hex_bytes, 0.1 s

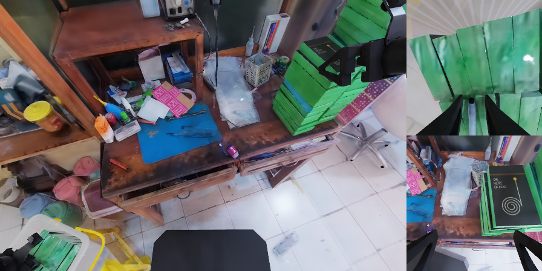R 302 255 337, -22 68 69, 95 1 30, 99. L -577 738 -44, -3 99 12, 84 9 -53, 29. Base. Camera 581, -1 85 53, 100 1 0

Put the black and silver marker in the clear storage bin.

80080080080080080001F82986E7C87D68067C3B32800800800
